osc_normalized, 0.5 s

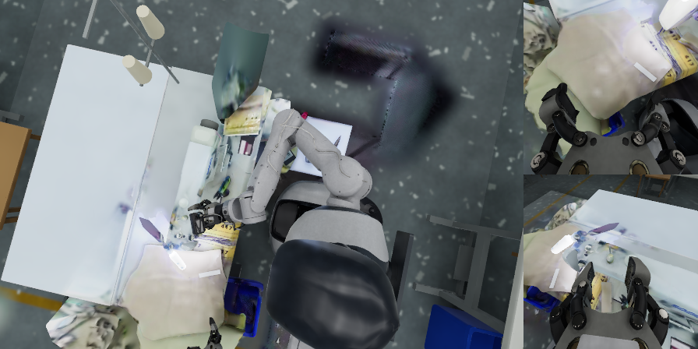R 465 4 305, 84 39 -37, 42 -91 1, 54. L 347 455 196, 74 -29 -60, -36 -93 1, 121. Camera 245 -157 1221, 1 -6 -100, -97 -24 0

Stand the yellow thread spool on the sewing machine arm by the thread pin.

[-0.004, 0.002, -0.001, 0.000, 0.007, -0.001, 0.09, 0.000, 0.000, 0.000, 0.000, 0.000, 0.000, -1.00]
